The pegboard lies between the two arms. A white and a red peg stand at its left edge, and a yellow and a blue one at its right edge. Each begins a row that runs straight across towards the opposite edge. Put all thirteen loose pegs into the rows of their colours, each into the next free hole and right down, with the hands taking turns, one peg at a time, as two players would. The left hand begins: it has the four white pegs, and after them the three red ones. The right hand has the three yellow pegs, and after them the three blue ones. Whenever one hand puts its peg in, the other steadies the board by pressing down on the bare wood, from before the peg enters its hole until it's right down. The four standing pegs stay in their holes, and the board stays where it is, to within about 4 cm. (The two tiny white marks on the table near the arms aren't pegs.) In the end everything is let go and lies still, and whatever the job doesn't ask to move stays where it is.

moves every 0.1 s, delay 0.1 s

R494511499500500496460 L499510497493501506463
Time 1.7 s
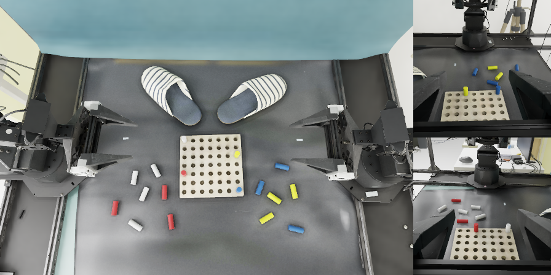C573 R543629284400503498498496600066 L460628285600506497497497400065

R489521498500499491460 L498521493487501513463
R480538496498499485470 L497532489480501521477
R473547495498499481489 L496538485476500526495
R468551494498499479500 L496537484475499529500
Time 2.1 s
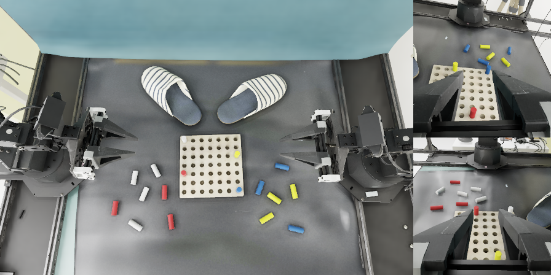C573 R539640284402518498498497600025 L459637284597524495500478402029

R466551493499499479500 L497535484475497530500
R465552494499499480500 L497533484476495530500
R464553493499499481500 L497531484478494531500
R465552493499500483500 L497530485480493531500
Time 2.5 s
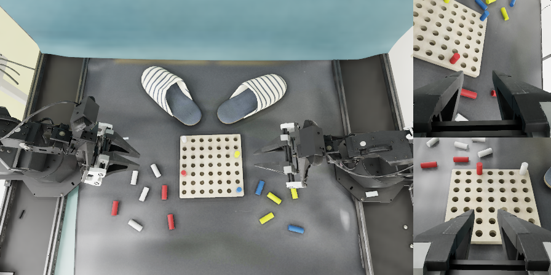C573 R526665282413549497497499600023 L457654278579560486524449417029

R466551493499500485500 L498529486480493532500
R474546494499500487500 L498527487481491532500
R482541496500500490500 L499526489481489532500
R490530497500500493500 L498524488482489532500
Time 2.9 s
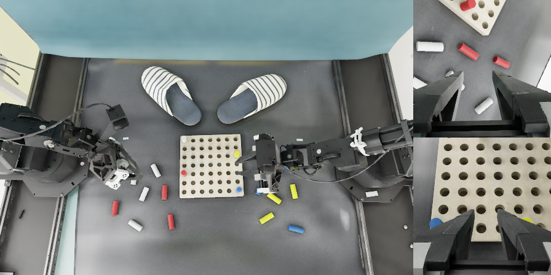C573 R519683281423564498497500600023 L456665274554581477551447433029

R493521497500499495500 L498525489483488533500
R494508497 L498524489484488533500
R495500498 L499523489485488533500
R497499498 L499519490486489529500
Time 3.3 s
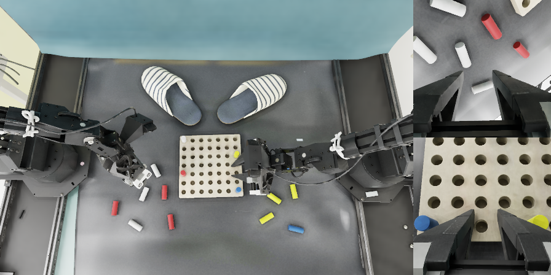C573 R517692281428569498497500600023 L454676270521591465580463453029

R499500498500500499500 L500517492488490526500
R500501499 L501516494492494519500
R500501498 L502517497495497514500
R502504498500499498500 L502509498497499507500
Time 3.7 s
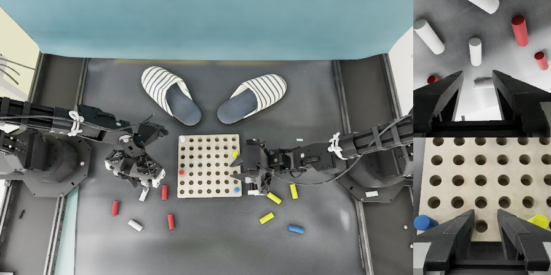C573 R516692281428569498498500600023 L453685268497589455593485466029

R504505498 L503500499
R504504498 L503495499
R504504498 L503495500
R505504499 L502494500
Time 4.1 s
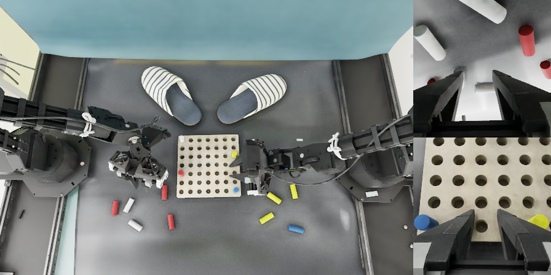C573 R516692281427569498497500600023 L453688268493588453594490467029

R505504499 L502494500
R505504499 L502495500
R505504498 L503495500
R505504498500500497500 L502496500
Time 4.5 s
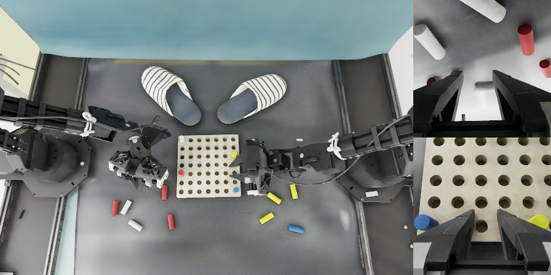C573 R516692281427569498497500600023 L453687268493588453594490467029

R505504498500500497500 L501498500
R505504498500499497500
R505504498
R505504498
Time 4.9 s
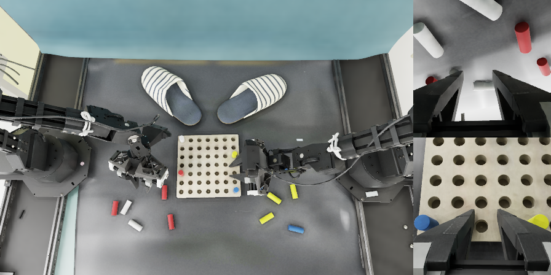C573 R516692281428569498498500600023 L453686268494588453594489467029

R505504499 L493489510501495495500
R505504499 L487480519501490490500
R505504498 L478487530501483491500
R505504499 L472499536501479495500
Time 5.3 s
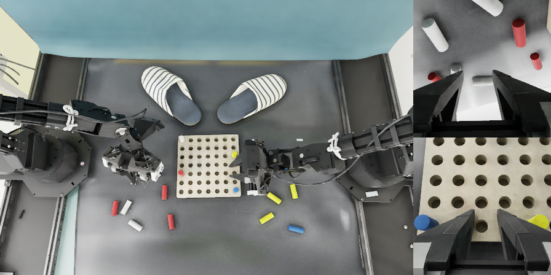C573 R516692281428569498497500600023 L451680273508588454595479477029

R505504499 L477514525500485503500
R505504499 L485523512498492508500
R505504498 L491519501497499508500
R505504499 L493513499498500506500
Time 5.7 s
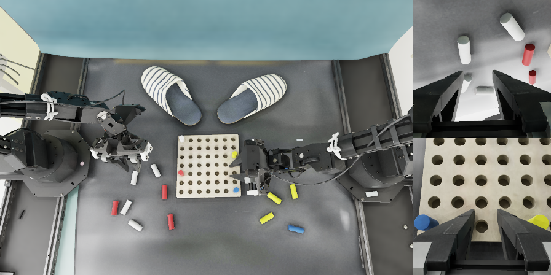C573 R516692281428569498497500600023 L446684280512588455598482491029

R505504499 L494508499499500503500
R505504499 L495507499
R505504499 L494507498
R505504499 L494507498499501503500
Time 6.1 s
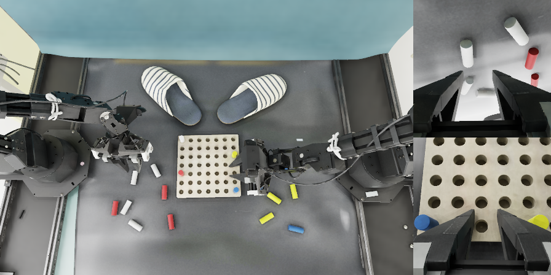C573 R516692281428569498497500600023 L446684280512588454598483492029

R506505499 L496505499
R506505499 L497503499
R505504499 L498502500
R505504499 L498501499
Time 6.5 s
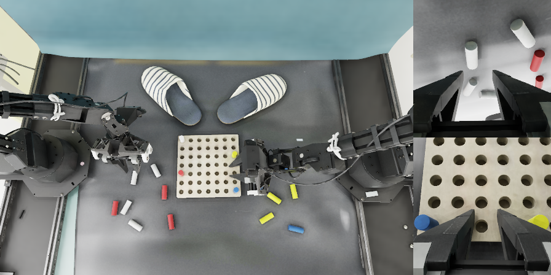C573 R516692281428569498497500600023 L445686280510588454598484491029

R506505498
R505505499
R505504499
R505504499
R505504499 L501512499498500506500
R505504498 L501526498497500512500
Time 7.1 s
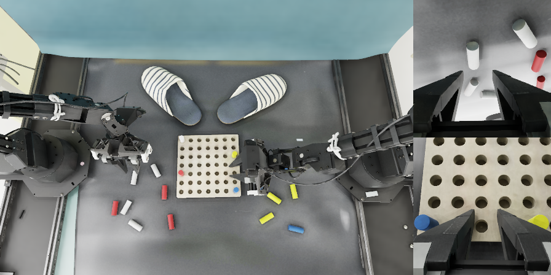C573 R516692281428569498497500600023 L444687280508588453599486491029

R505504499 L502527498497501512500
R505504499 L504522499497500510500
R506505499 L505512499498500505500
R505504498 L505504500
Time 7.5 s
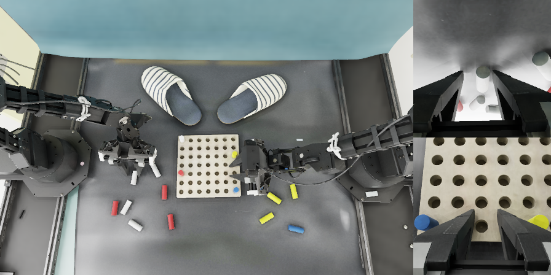C573 R516692281428569498497500600023 L443696279496586449600500491029

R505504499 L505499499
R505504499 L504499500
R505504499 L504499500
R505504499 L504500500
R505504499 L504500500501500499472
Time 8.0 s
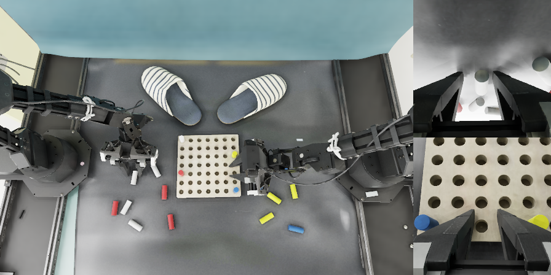C573 R516692281428569498497500600023 L443696279495586449600501491029

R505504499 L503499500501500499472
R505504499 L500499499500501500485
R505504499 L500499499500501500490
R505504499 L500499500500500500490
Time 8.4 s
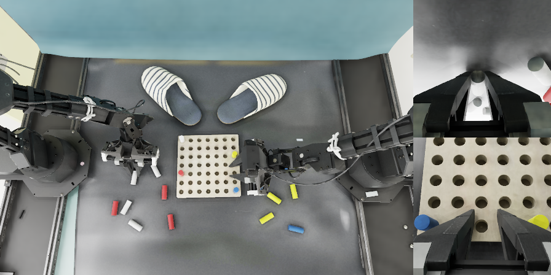C573 R516692281428569498497500600023 L444696279495586449600500491011

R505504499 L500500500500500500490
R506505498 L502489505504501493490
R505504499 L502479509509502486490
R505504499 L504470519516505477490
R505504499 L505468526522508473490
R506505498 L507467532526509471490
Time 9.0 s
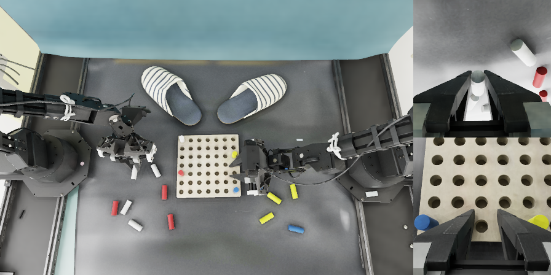C573 R516692281428569498497500600023 L447687285514592464597479485011

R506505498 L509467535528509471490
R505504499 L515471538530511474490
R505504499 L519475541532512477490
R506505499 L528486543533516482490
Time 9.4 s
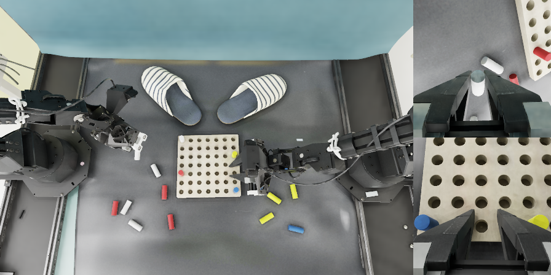C573 R516692281428569498497500600023 L451677296539592491585460466011

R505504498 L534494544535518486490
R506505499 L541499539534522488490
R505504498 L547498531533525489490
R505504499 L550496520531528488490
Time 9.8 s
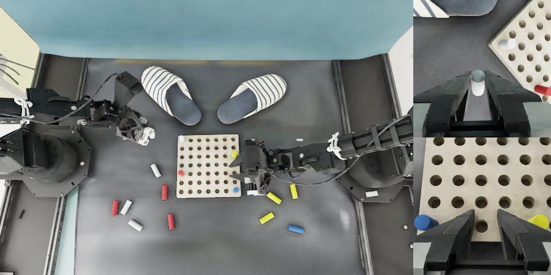C573 R516692281428569498497500600023 L462675310555582515567468433011

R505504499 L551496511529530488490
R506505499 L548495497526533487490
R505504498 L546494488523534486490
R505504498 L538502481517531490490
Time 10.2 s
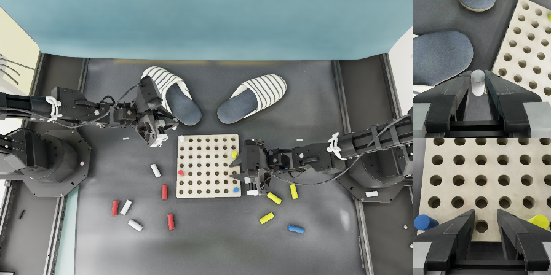C573 R516692281428569498497500600023 L480675313573566516529491405011

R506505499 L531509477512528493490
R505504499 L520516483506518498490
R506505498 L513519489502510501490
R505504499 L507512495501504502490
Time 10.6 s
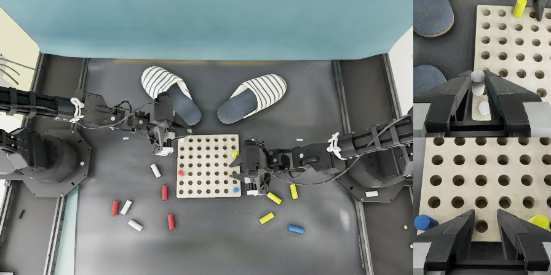C573 R516692281428569498497500600023 L487680307578563504507498400011

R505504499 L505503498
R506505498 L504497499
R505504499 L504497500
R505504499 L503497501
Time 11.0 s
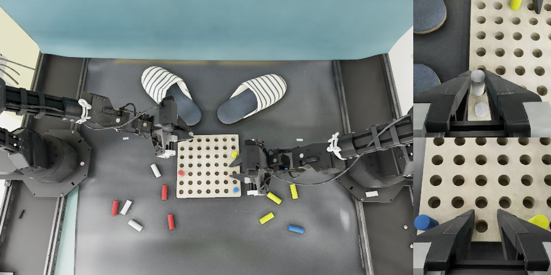C573 R516692281428569498497500600023 L487682306576565503505499400011

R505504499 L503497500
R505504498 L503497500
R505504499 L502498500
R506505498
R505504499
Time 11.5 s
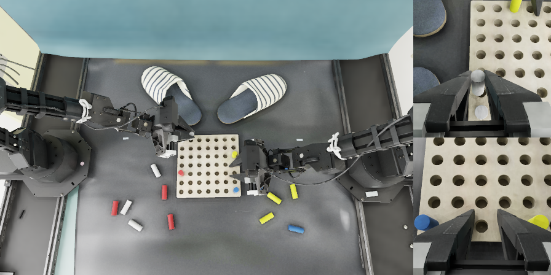C573 R516692281428569498497500600023 L488682306577564503504499400011

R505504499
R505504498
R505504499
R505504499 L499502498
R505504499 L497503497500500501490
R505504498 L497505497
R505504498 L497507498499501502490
